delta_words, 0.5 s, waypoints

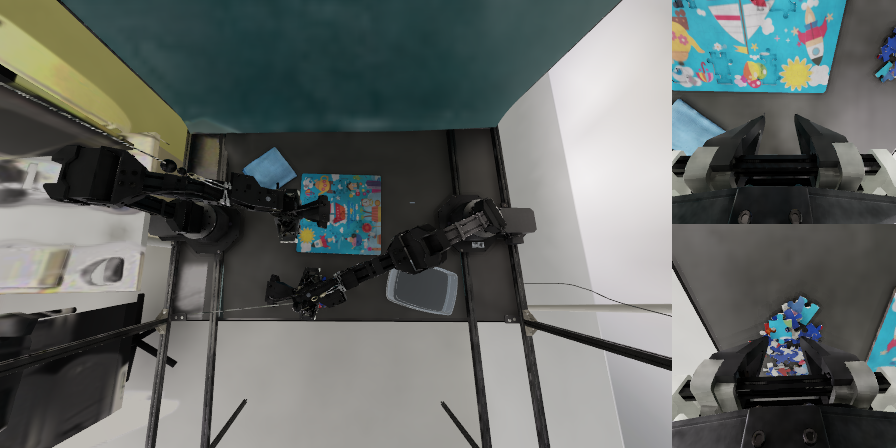R -93 781 -72, -1 100 -1, 8 1 100, 37. L -146 696 147, 1 100 -1, -1 -1 -100, 35. Camera 807, -2 98 20, 100 2 0

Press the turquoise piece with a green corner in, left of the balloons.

R left 9 up 6 near 3 tipnear 1 tipleft 2 open 1 L left 2 down 5 tipleft 1 close 1
